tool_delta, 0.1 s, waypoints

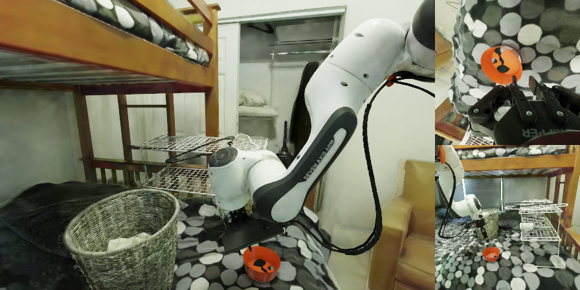R 79 440 562, 20 93 31, -95 26 -17, 30. Camera 556, 0 21 98, 100 0 0

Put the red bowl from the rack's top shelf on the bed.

R501500499499500499499
